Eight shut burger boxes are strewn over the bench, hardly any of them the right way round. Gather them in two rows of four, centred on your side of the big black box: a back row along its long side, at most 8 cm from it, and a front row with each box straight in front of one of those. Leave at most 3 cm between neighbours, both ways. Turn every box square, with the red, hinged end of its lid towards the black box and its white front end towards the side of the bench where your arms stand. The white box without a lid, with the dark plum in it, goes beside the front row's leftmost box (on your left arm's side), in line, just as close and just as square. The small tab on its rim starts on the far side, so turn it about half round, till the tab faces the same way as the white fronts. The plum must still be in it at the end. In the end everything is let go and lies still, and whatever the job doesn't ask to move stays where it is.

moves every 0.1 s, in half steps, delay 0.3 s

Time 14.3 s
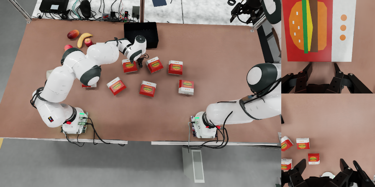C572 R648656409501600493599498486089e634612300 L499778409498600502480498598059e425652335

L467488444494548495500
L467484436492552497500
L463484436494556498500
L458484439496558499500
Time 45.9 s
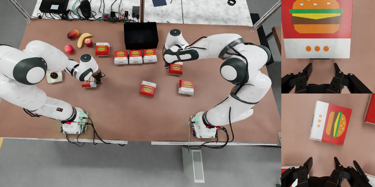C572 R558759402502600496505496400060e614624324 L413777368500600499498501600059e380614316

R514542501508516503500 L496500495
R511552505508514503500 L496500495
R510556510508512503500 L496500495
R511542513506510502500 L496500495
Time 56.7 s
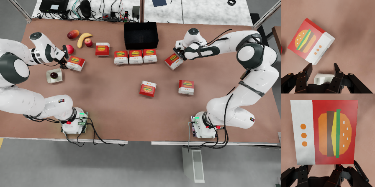C572 R597778425501600502437499578060e647641343 L343754393498600502529502404059e365610304

R453500453 L462522589495536496500
R450496450 L459522589495540496500
R450492450 L458522588495546496500
R463490453499508502500 L465522578495552496500
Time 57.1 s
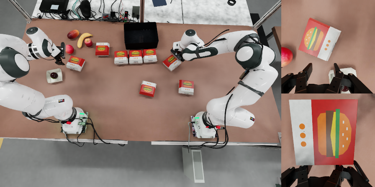C572 R591778422501600501435500576060e645641343 L337752402498600502508502400059e363612311

R476488455499516502500 L472522569495554496500
R491484451500532500500 L485540551495538496500
R499482447500542500500 L498558536495522496500
R501480444500550500500 L507574528495510496500
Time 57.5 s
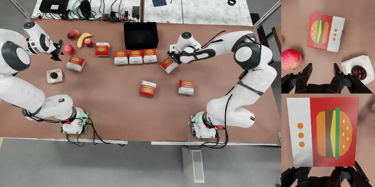C572 R584780416500600500437500577060e643640344 L330753412498600502484502401059e360615319

R502480440500552500500 L509582524498506496500
R499480440500554500500 L508584526
R498480442500554500500 L508582526
R499480454500540500500 L507566525
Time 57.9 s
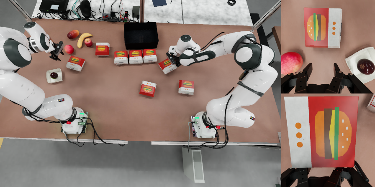C572 R582780410500600500453500589060e642638342 L328758414499600501473500404059e357617324

R497478460500536500500 L507560525
R496480465499532502500 L507552525
R495482466499532502500 L507550525
R495482469499528502500 L507548525
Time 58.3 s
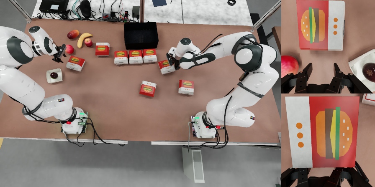C572 R582780404500600500476500597060e639634339 L329766414499600500473500404059e356620329

R498482476500520500500 L507546525
R500482483500512500500 L505544524
R502482487499506502500 L505544524
R503484490 L505544524
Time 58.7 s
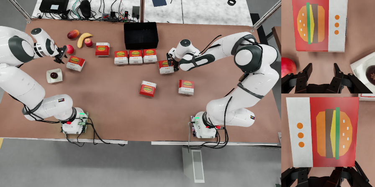C572 R581780401500600500489500599060e637633337 L329770414499600500473500404059e355622332

R503484490 L506540522
R503484490 L506534522
R503484490 L506530522
R503484490 L506526522
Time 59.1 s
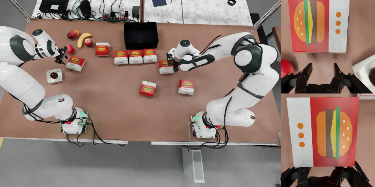C572 R580779400500600500492500600060e637632337 L329773414499600500472500404059e354623334

R503484490 L506524522
R503486492 L506524522
R504488495 L506524522
R502492497 L506522519
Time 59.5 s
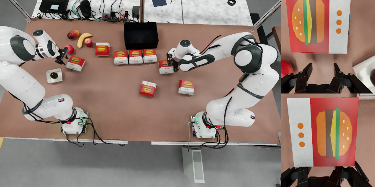C572 R580779400500600500493500600060e637632336 L328774414499600500472500404059e354624335

R502498497 L502518514
R500500497 L501510508
hold
hold
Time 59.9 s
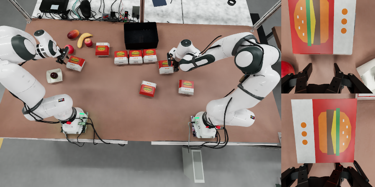C572 R581777399500600500494500600060e636630335 L329776416500600500472500404059e353626337

L501496498
L501496498
L502496497
L502496497
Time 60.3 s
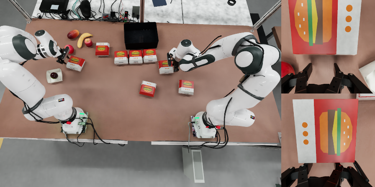C572 R581777399500600500493500600060e636630335 L329778417500600500472500404059e353627338

L502496497
L502496497
L501496498
L501496498
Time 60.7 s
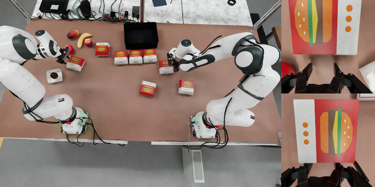C572 R581777399500600500493500600060e636630335 L329778417500600500472500404059e353627338

L500496497
L500496497
L501496498
L502496497
L502496497
L502496497
L501496498
L516496485
L532496474
L539496471
L540496470
L549492467
L563488465499494502500
L582486459499492502500
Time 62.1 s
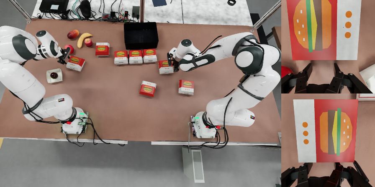C572 R581777399499600500493500600060e636630334 L332779416501600500470500405059e353627338

L596486457500492503500
L578486461500494503500
L581486458500494503500
L582486456500494503500
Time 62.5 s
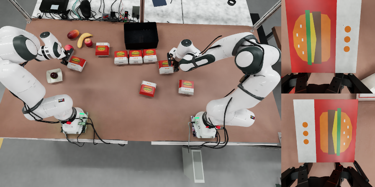C572 R581777399499600500493500600060e636630334 L340779414501600500470500405059e355625337

L571488460500494503500
L581488458
L586488457
L575488458
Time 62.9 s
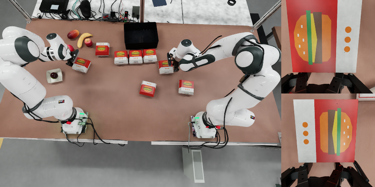C572 R581777399499600500493500600060e636630334 L352779411501600500470500404059e360623335

L581488458
L584488457
L571488460
L578488458
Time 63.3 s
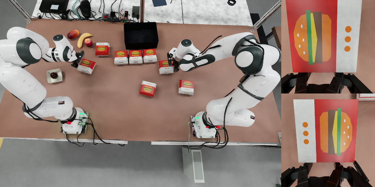C572 R581777399499600500493500600060e636630334 L363779408501600500470500404059e364622334

L582488456
L571488460
L577488460
L581488458
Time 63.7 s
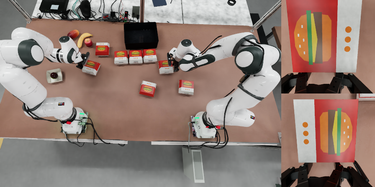C572 R581777399499600500493500600060e636630334 L374779405501600500470500404059e367621333

L568488461
L574488460
L577488460
L574488453502482501500
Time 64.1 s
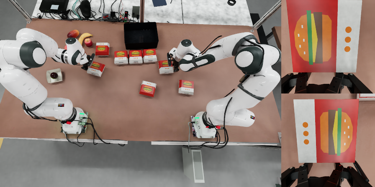C572 R581777399499600500493500600060e636630335 L386779401501600499470500404059e371620331

L569490447502472501500
L544490453502474501500
L536488454502470501500
L528488459502468501500
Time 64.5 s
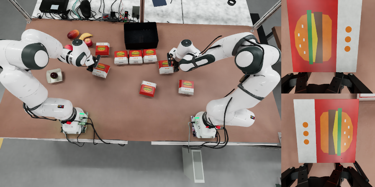C572 R581777399499600500493500600060e636630335 L397779398501600499473499404059e374620330

L528486459502468501500
L526488462502470501500
L523488465502474501500
L520488470502476501500
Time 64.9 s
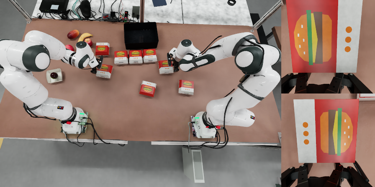C572 R581777399499600500493500600060e636630335 L403779393500600499486499401059e377619329

L517488470502478501500
L516488472503478500500
L515488473503478500500
L513488475503480500500
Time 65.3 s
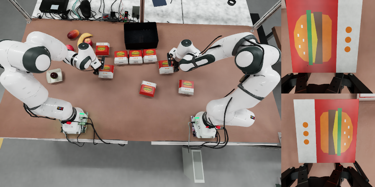C572 R581777399499600500493500600060e636630335 L407779390500600499497499400059e378619328

L508486479502484501500
L504486481502488501500
L500488483502490501500
L497488483502492501500
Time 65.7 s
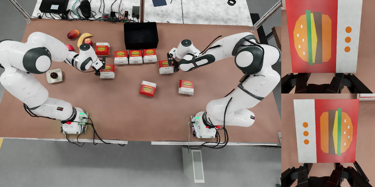C572 R581777399499600500493500600060e636630335 L409779389500600499502499400059e379619327

L497488483502492501500
L497488483502492501500
L497488483502492501500
L497488483502492501500
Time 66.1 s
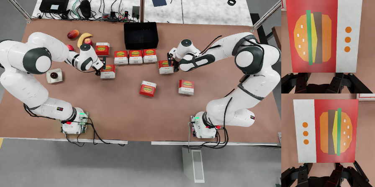C572 R581777399499600500493500600060e636630335 L410779389500600499504499400059e379619327

L497488483502492501500
L498488486502494501500
L498490489
L499494494
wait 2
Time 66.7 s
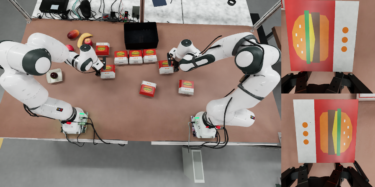C572 R581777399499600500493500600060e636630335 L410778387499600500506500400059e380618325

hold
hold
hold
hold
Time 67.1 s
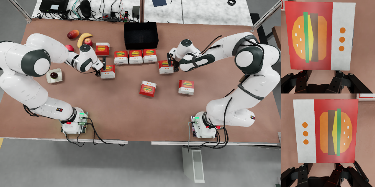C572 R581777399499600500493500600060e636630335 L410777387499600500507500400059e380617324

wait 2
L516502505
L532502506
L556502511
L574502517
L593504521
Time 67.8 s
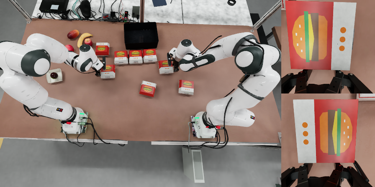C572 R581777399499600500493500600060e636630335 L410777387499600500507500400059e380617324

L603508521
L583512519
L586516518
L587516520
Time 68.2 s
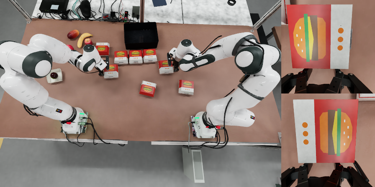C572 R581777399499600500493500600060e636630335 L419776387500600502508502400059e382618324

L575516520
L585514520
L589514521
L576514518
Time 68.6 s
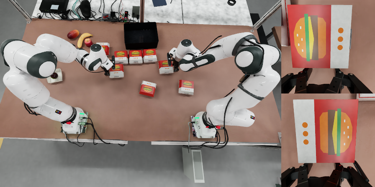C572 R581777399499600500493500600060e636630335 L431776388501600501508501400059e386619326

L583514522
L588514522
L575514523
L583516522
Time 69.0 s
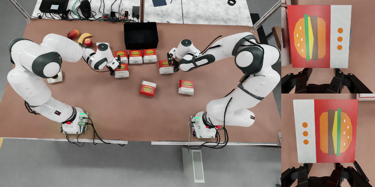C572 R581777399499600500493500600060e636630335 L442775388501600501508501400059e390622328

L589516524
L575516523
L582516523
L587516524
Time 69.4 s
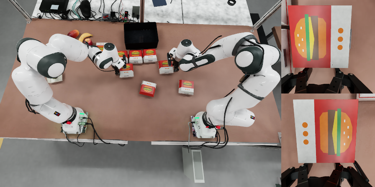C572 R581777399499600500493500600060e636630335 L453775389501600500508500400059e394624330

L587516524
L587516524
L571518522
L558518523
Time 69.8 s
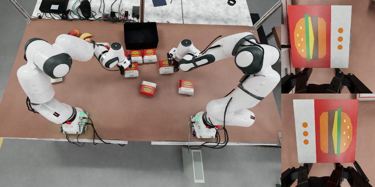C572 R581777399499600500493500600060e636630335 L464775390501600500508500400059e399628332

R483500503501498498500 L536516522
R465500507501494498500 L521514523
R445502507501492498500 L506484519
R430502508500490500500 L498452516
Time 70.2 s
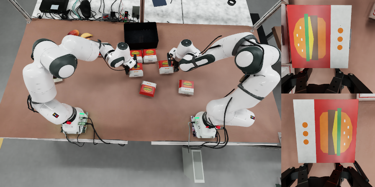C572 R581777399499600500493500600060e636630335 L474776390501600500508500400059e403631333

R435504507500490500500 L495442516
R433506503500494500500 L492418514
R434506499 L489406512
R430506493 L484400508
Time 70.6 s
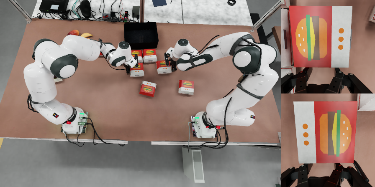C572 R574777399500600499489501599060e634631336 L475774391501600500508500400059e403631333

R444506496 L486422505
R435504490503504500500 L477448515497516500500
R426504486503510500500 L468474526497530500500
R435504487503510500500 L468492526494530501500
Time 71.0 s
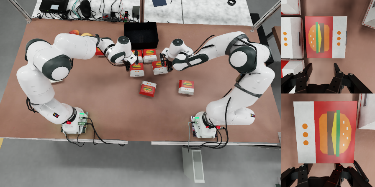C572 R565777399499600499486501599060e630633338 L475761392500600501508501400059e399626329

R434504489502510497500 L454500543494536501500
R439506492502508497500 L446502557494540501500
R454506498504508498500 L453502550496536502500
R463508503 L451502560496536502500
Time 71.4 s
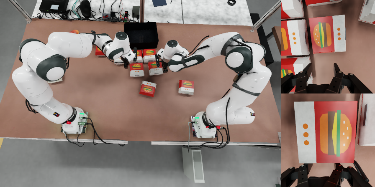C572 R555777396499600499490501599060e626635340 L472755396500600502497502400059e396623327

R471508506 L451502566496538502500
R477506508 L456502567496536502500
R484506508 L450502578496538502500
R490506507 L448506584496540502500
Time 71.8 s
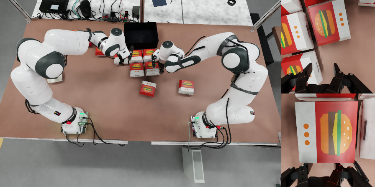C572 R548777394499600499493501600060e623636340 L464755403500600502480502402059e393623329

R495506506 L454508580496538502500
R501478508 L451510583496540502500
R505450506 L449512587496542502500
R508434506 L452512582496538502500
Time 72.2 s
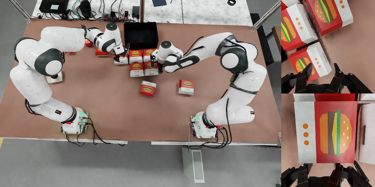C572 R546777394499600499493501600060e622637341 L456754411500600502464502407059e391624332

R514408501 L450512582498536503500
R518390496 L451512580498536503500
R523380492 L450510582498538503500
R525402489 L461510566498530503500
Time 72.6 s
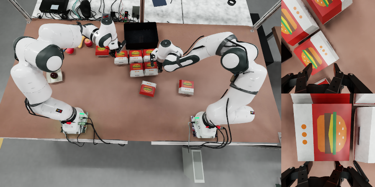C572 R545774396499600500494500600060e622636340 L448754421501600501448501415059e388626336

R541432478 L457510572498532503500
R555460469500500497500 L451510580498536503500
R560476462 L448510581498538503500
R579484456498504499500 L442510589498540503500
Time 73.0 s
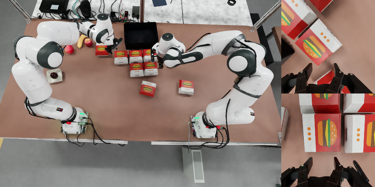C572 R545760398499600500495499600060e624630334 L442754429501600501436501423059e386629340

R592484453 L437512593498540503500
R592484453503504500500 L442512586498538503500
R600486452506504499500 L442512586499536502500
R604486450506506499500 L443512585497538500500
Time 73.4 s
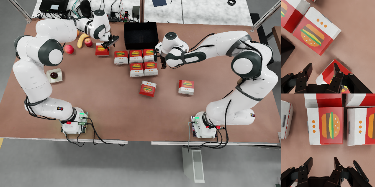C572 R551757395500600498496502600060e626626329 L435754438501600501424501435059e383631344

R610486449506506499500 L442512586496538502500
R590486462507504498500 L453512570496528502500
R593488464510504497500 L452512572498528503500
R594488463510504497500 L451512573499530502500
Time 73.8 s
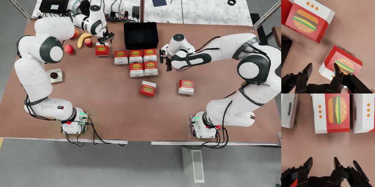C572 R563757389498600496499504600060e628620321 L428754448501600501414501449059e381636349

R604490457510504497500 L444512580499536502500
R591490468509502494500 L450512568499528502500
R597490469510504493500 L451512563497528500500
R601490467512504494500 L455514558496530502500
